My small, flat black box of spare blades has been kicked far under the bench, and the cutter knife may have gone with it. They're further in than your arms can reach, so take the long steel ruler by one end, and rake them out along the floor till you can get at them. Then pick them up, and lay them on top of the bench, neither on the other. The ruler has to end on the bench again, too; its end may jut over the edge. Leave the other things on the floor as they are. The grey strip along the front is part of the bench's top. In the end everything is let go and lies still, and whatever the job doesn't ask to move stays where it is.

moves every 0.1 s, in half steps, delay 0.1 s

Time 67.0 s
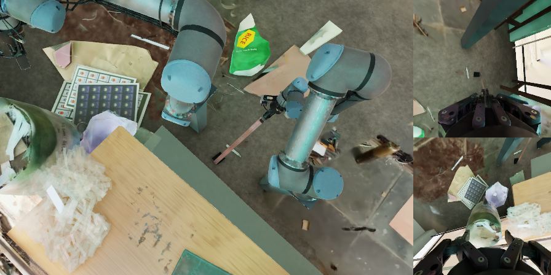C580 R352696349464592484548504413088 L575849335458584467435446446004

L495468496
L498478497
L498488497
L499492498
L499496498
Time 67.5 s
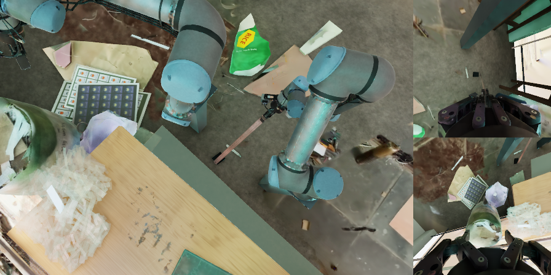C580 R352696349464592484548504413088 L575845335458584467435446446004

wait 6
L501500502
L505496504
L511492509498502501496
L519484518497502502496
L529478526493504504496
L538468532492504506496
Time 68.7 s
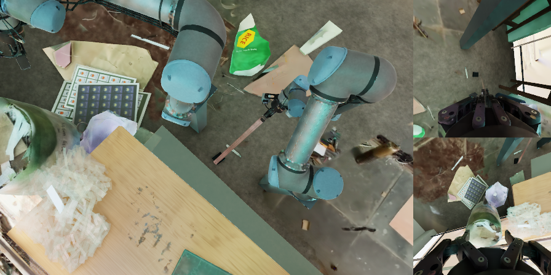C580 R352696349464592484548504413088 L576844336457584466435445448004

L547458538488504508496
L557448541487506509497
L564436546486506512496
L574422549484506513496
L581408549486508514497
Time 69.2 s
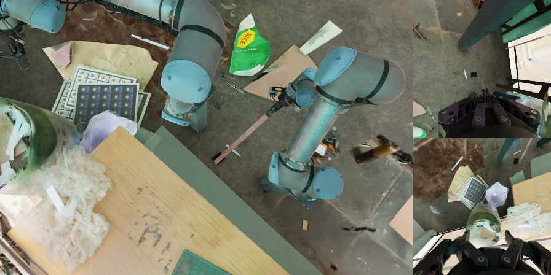C580 R352696349464592484548504413088 L584837342453579462436439453004

L588394549484508516496
L593378546483510518497
L598362543483510521497
L604346536483510521496
L605332531482512524496
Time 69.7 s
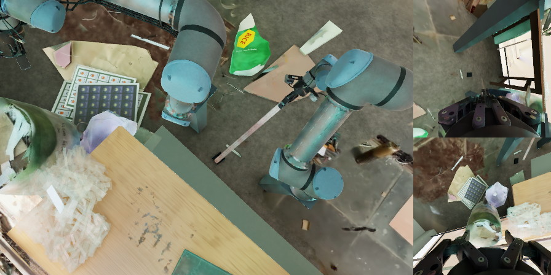C580 R352696349464592484548504413088 L597819349444571457440429462004

L607316523483512526497
L605302514485514527497
L604290505485514527497
L600278495486514529497
L595270487487514528497
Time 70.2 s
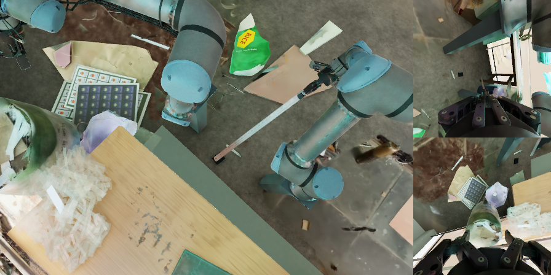C580 R352696349464592484548504413088 L612791351432558456448419472004

L588262477488516529496
L581258470490516531496
L574256463491516530497
L565256457491516530497
L554260452493516529496
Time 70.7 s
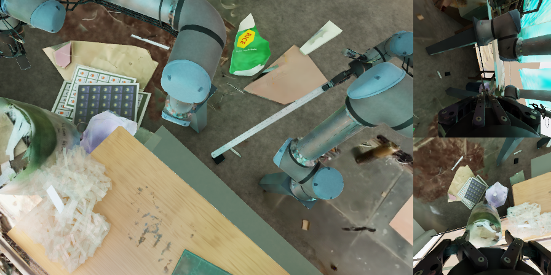C580 R352696349464592484548504413088 L625755348420544459460410481004

L545266448495516528496
L536274447496516527496
L528286448498516526496
L520300448498514526496
L514316449498514523497
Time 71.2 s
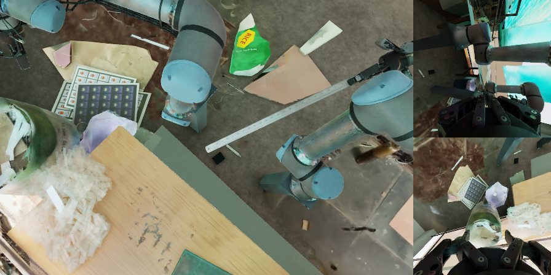C580 R352696349464592484548504413088 L631721340412531465472405487004

L509336453499512520496
L505356458499510517496
L503380464500508514496
L500404471501506512496
L500432478500506507496
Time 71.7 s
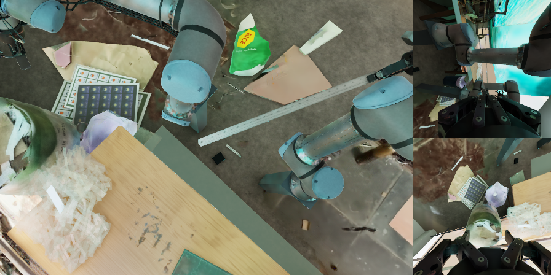C580 R352696349464592484548504413088 L631698334407522470481403489004

L500456486501504504496
L502474492
L502486496
L502494499
hold
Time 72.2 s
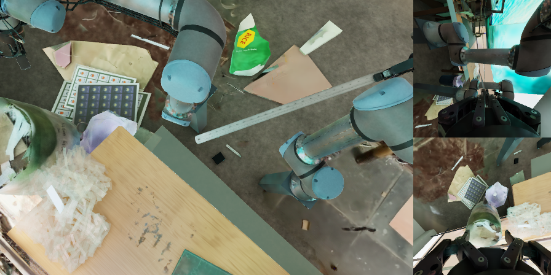C580 R352696349464592484548504413088 L631694332406520471482402489004

hold
L495508503
L476534518501496504496
L445574537500490507496
L400624555498482511496
L349676562498476516496
L368650550498480511496
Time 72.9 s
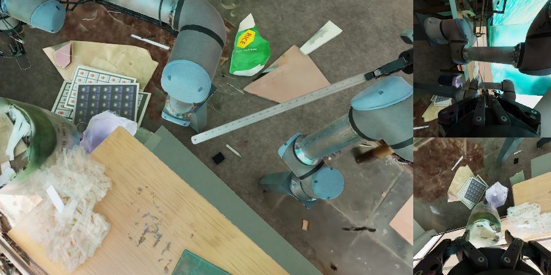C580 R352696349464592484548504413088 L624703337407518467486402488004

L322680540496476515496
L275708516494472516496
L310672504494476513496
L262698472493472514496
L319646467493480512496
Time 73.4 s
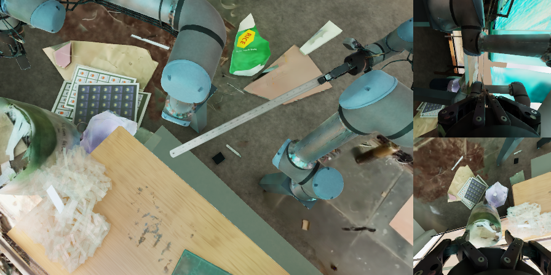C580 R352696349464592484548504413088 L596731342411510455494401489004

L274674425492474513496
L327630433492480510496
L281658382489474509496
L333618398491480508496
L298640342488476508496
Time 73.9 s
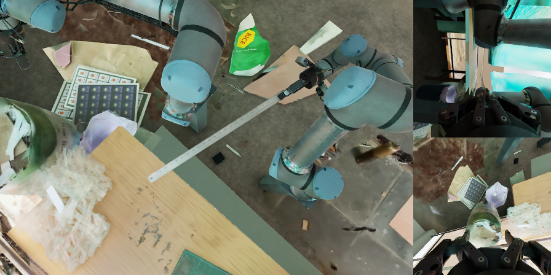C580 R352696349464592484548504413088 L563755330417503444502400493004

L347604369492482506496
L323618311488476508496
L369588347491482504496
L355596294489478505496
L395570337492482503496
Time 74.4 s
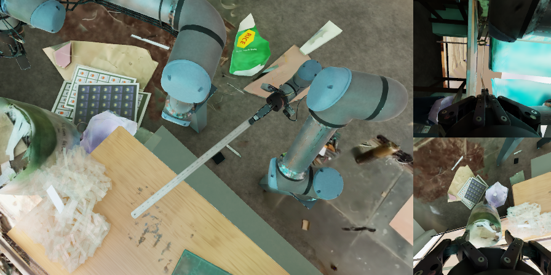C580 R352696349464592484548504413088 L541770309423498436505400498004

L391574291489480502496
L401570266489478502496
L425554305491482501496
L437546299491482501496
L455534318491484501496
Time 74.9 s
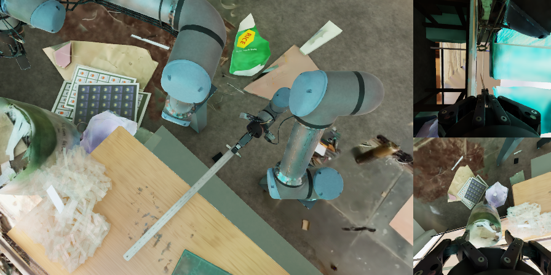C580 R352696349464592484548504413088 L526780279430493429506400503004

L469524350493486500496
L481516392494490499496
L492510433497494499496
L497506463
L498502479
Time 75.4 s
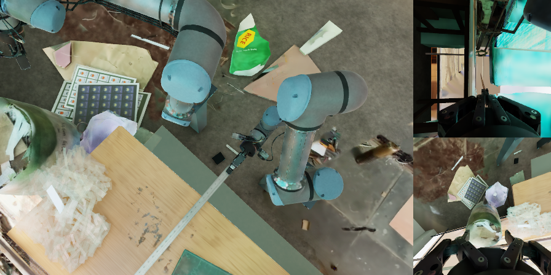C580 R352696349464592484548504413088 L522783261434491425506400506004

L499502488
L500500493
L499500496
hold
hold
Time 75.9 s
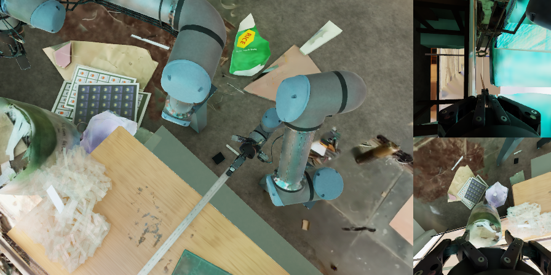C580 R352696349464592484548504413088 L522783260434491425506400506004

L495522496501500497496
L486562486506500494496
L481580479509500492496
L483570482507500493496
L488550486506500494496
L493528493
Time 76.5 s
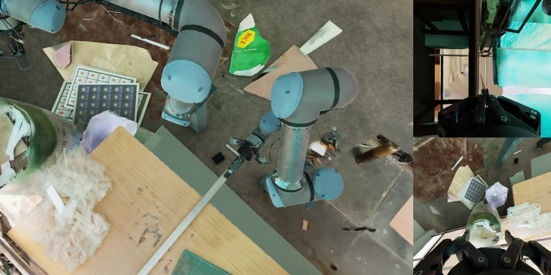C580 R352696349464592484548504413088 L520792257434496425503400503004

L496514498
L497506499
hold
hold
L501500502500500500540
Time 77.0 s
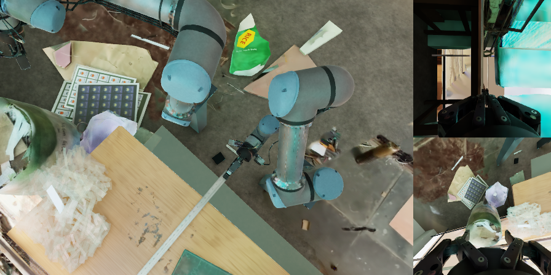C580 R352696349464592484548504413088 L520794257434497425502400503004

L501500502499500503540
L509500511499500503540
L518500519499500503540
L523500528500500500540
L527500530500500500528
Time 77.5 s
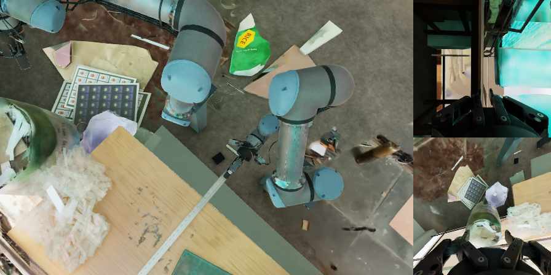C580 R352696349464592484548504413088 L521794258434496425503400503039

L528500532500500500514
L527498530500500500509
L524498529500500500506
L522498526
L521500524
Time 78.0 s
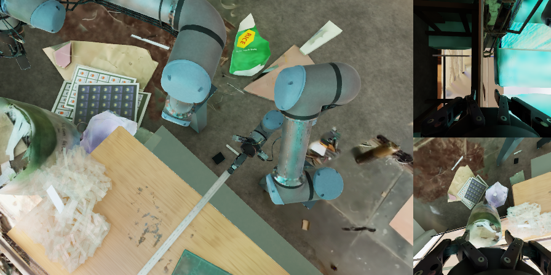C580 R352696349464592484548504413088 L525794263434496425503400503053

L519500521
L518500519
L515500519
L513498516
L512498514
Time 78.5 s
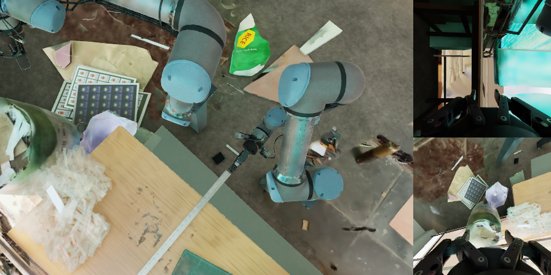C580 R352696349464592484548504413088 L527794266434496425503400503053

L511498512
L511500512
L511488512
L512478514
L509476511
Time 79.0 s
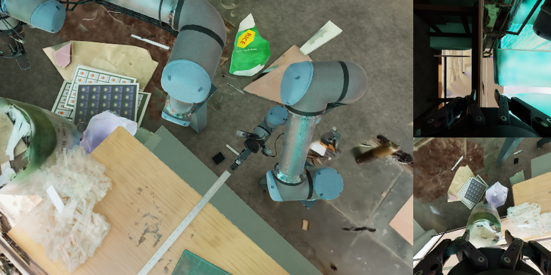C580 R352696349464592484548504413088 L529793268434496425503400503053

L507480510
L504486507
L502492503
L501496502
hold
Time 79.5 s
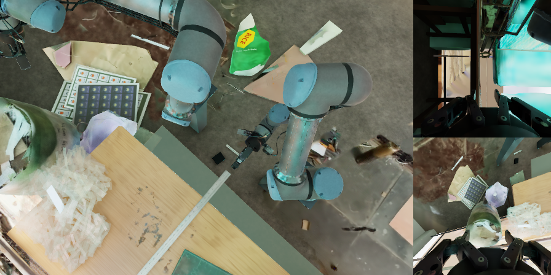C580 R352696349464592484548504413088 L530791268434496425503400503053

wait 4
L501504502
L503518505503498498500
L507540510507494496500
L511568519509490492500
L515598526514484488500
L519630535518480483500
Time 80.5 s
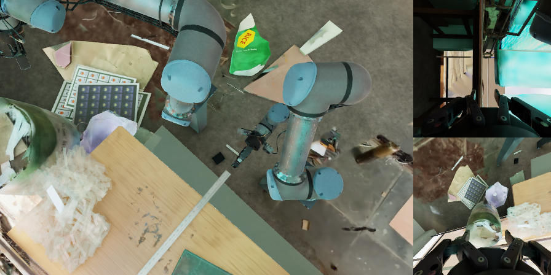C580 R352696349464592484548504413088 L531796270436500423500400500053

L523662545523476480500
L526692553527472475500
L527722562532470472500
L528750568535470467500
L521698553528476474500
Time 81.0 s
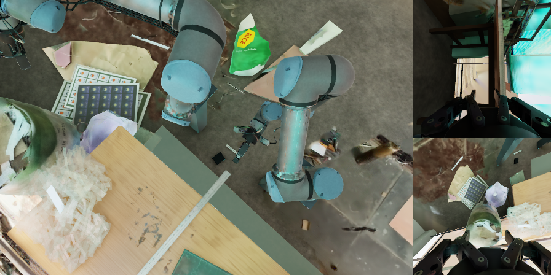C580 R352696349464592484548504413088 L535826279450520416488402484053

L523718559532478472500
L523738564537478468500
L526774574543478464500
L520722559535482469500
L521742563541484468500
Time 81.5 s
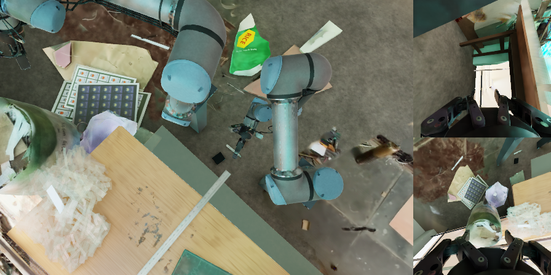C580 R352696349464592484548504413088 L538861289465543417475410464053

L521758568544486466500
L517706554537490473500
L518730560542490469500
L518746563547494466500
L513698549540496473500
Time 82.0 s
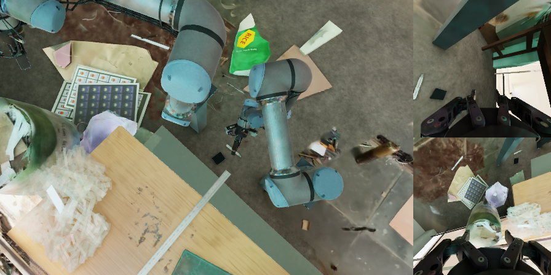C580 R352696349464592484548504413088 L541892297477562425465423447053

L514718553546498472500
L517726554552500470500
L518742555558502468500
L520746554563506468500
L521738549566510470500
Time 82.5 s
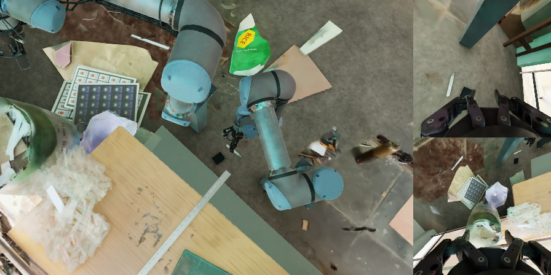C580 R352696349464592484548504413088 L544927306489583445455446429053

L521718542566514473500
L522694533565516478500
L521670524560518482500
L522644514556518487500
L522620507551516490500
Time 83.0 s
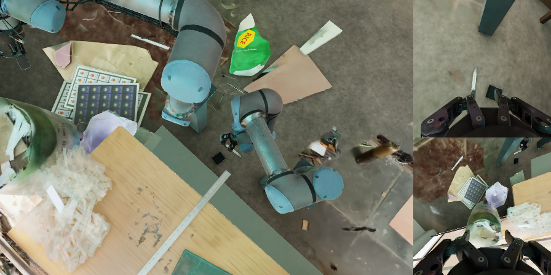C580 R352696349464592484548504413088 L547959313498598479443481420053

L520596501545516492500
L518574498537514494500
L516556494531512496500
L510538493522508497500
L507524493514504500500
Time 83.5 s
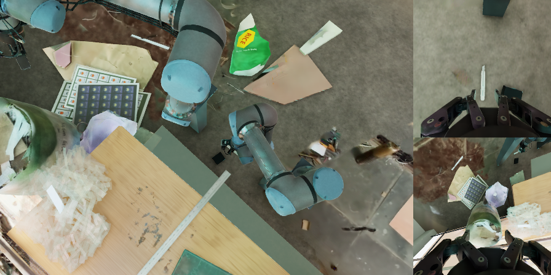C580 R352696349464592484548504413088 L549970313500600497437497422053

L504514495507502500500
L502508496
L502504496
L501504494
L501502494
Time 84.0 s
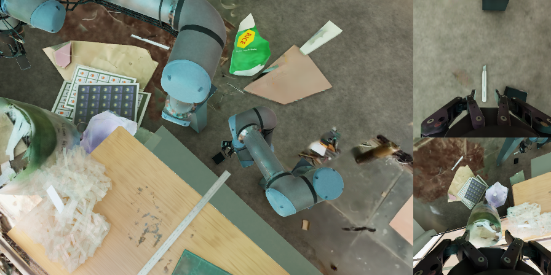C580 R352696349464592484548504413088 L550971313500600500437500423053

hold
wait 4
L499522503
L501566504
L502610503
L503618501
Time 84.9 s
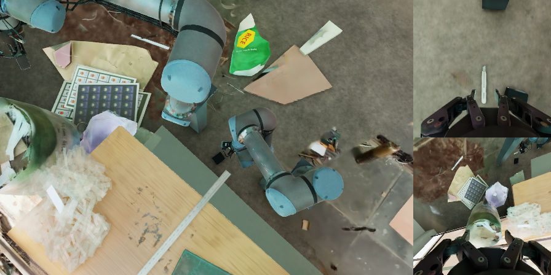C580 R352696349464592484548504413088 L550976312500600500437500423053

L503594501
L503562501
L503534501
L501516502
L501508502
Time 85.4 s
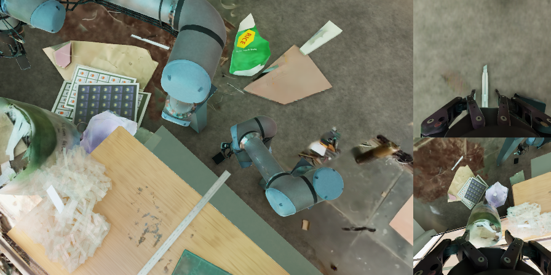C580 R352696349464592484548504413088 L550987312500600500437500422053

L501504502
hold
hold
hold
hold
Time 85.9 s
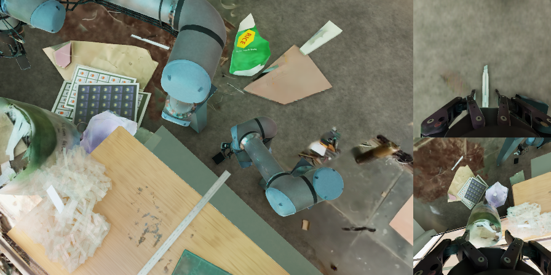C580 R352696349464592484548504413088 L550988313500600500437500423053

L500498500500500500460
L499498498500500500460
L499498498500500500460
hold
L497498502500500500460
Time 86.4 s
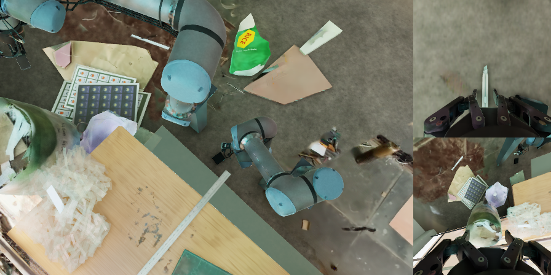C580 R352696349464592484548504413088 L551988312500600499437500423031

L498500504500500500470
L498500501500500500484
L500500500500500500484
L500500500500500500485
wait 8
L499496506
L491482518
L481460537497500502490
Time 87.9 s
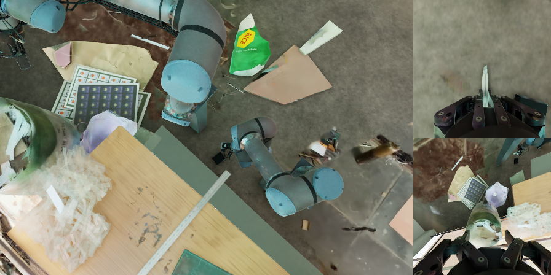C580 R352696349464592484548504413088 L550987313500600500437500423016

L468432560495500503490
L458400581492498506490
L449364599490498507490
L442328611488498508490
L440294615485498510490
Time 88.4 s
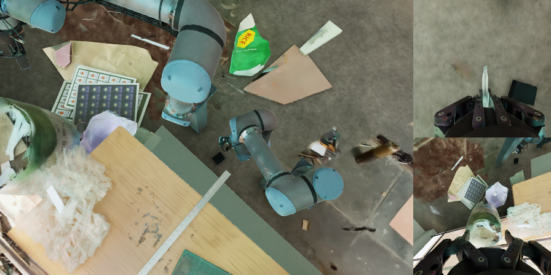C580 R352696349464592484548504413088 L544974324498600496437496422016

L439260611483498511490
L455308581487498509490
L460286570487498509490
L466262557487498509490
L468224543483498511490
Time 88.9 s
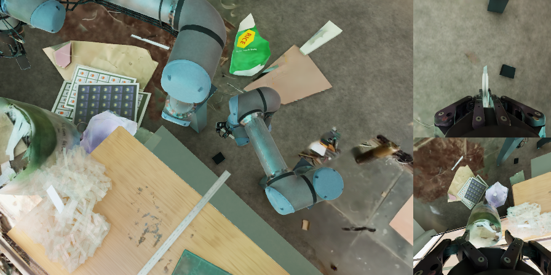C580 R352696349464592484548504413088 L536942338493599489439487422016

L477276530487498509490
L482258509485498510490
L488244489485498510490
L493296486488500508490
L498276468488500511490
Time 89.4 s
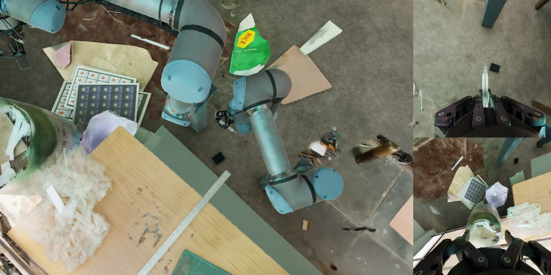C580 R352696349464592484548504413088 L533905342488597481440478423016

L503266447488500511490
L508250425486500512490
L509302434489500509490
L512306417489500509490
L514318406489500509490
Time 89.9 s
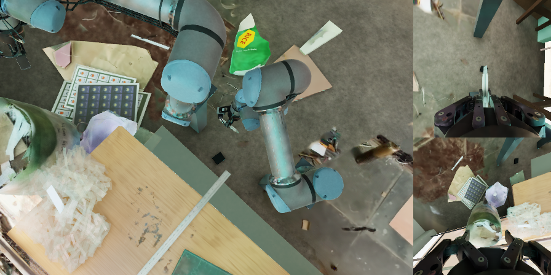C580 R352696349464592484548504413088 L533872334483595475442470425016

L516320395488500511490
L518332390489500509490
L518354394489500509490
L515384408493500507490
L513416429494500506490
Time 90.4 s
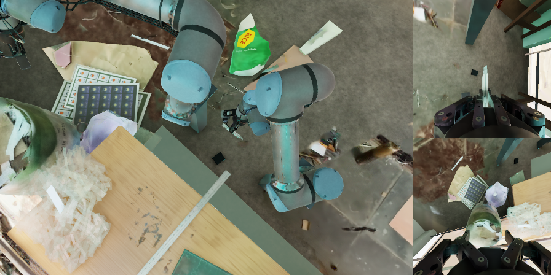C580 R352696349464592484548504413088 L536847319478593470443463426016

L508448454
L505470472
L503486486
L503494493
L502496496
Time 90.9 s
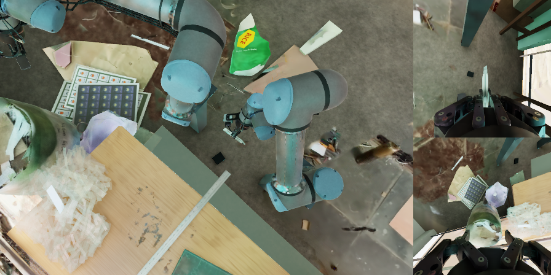C580 R352696349464592484548504413088 L537840313476592469444461427016

hold
L496492498501500497490
L482472495503498493490
L462440490508496487490
L437400477515494480490
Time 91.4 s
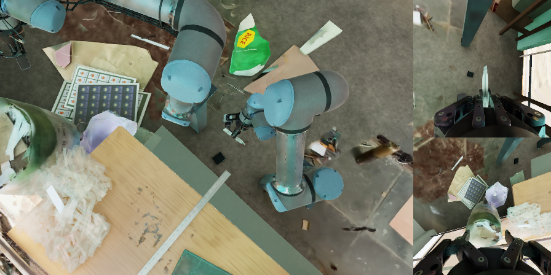C580 R352696349464592484548504413088 L536838312478593469444462427016

L413356460524492474490
L394316436532492472490
L388282409539492472490
L412324419532494479490
L418310399535496484490
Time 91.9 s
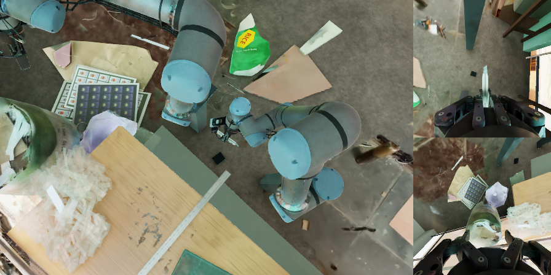C580 R352696349464592484548504413088 L522814304492598482443481420016

L430302381537496490490
L441288361540498495490
L458332386532498498490
L472340386530500502490
L485364399525500505490
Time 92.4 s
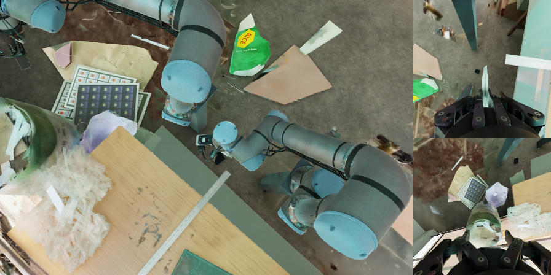C580 R352696349464592484548504413088 L513786287497600500444498417016

L490390417521500506490
L494422441515500504490
L497452463509500503490
L498474482
L499488491
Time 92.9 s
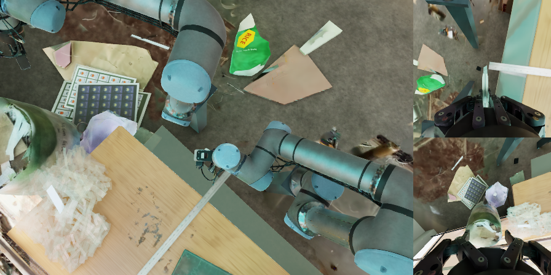C580 R352696349464592484548504413088 L512773277494600508444504417016

L498494497
hold
hold
L485500496
L448502484496502498490
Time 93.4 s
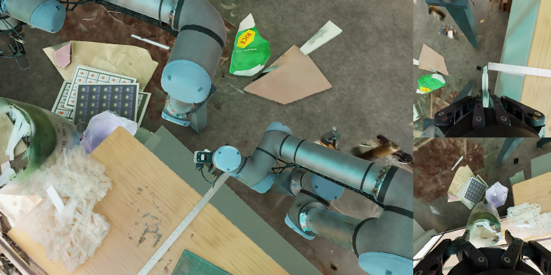C580 R352696349464592484548504413088 L512772277494599509444504418016

L394508460493504497490
L338520428489506495490
L291538390487508494490
L326536402489508495490
L317554374489508495490
